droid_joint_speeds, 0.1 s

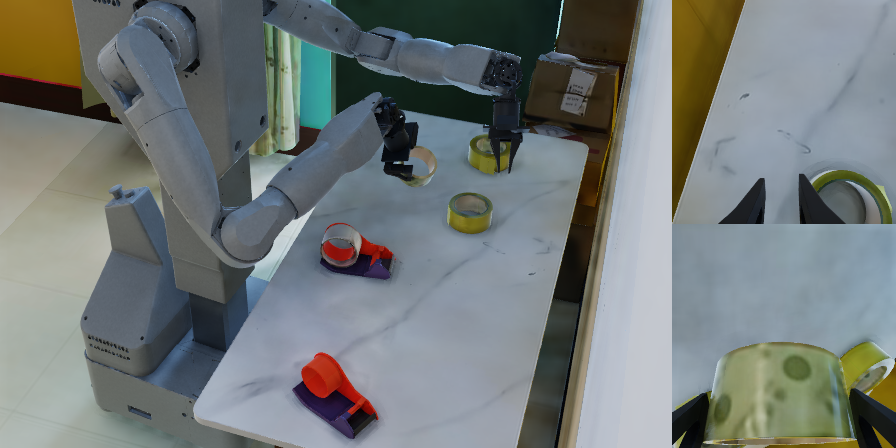R joints -44 -21 65 107 50 28 74, 474 162 112, 19 45 -87, -21 89 41, 86. L joints 45 35 -36 -83 0 39 71, 710 131 184, 23 -62 -75, -96 -29 -5, 20. Torso joints -380. Base. Head 0 54. Camera 1112 -1631 1408, -33 71 -62, 91 42 0

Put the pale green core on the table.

[-0.13, 0.26, 0.31, -0.15, 0.42, 0.21, -0.04, 0.18, 0.00, 0.00, 0.00, 0.00, 0.00, 0.00, 0.00, 0.76, 0.000, 0.000, 0.000, 0.00, 0.00, 0.00]
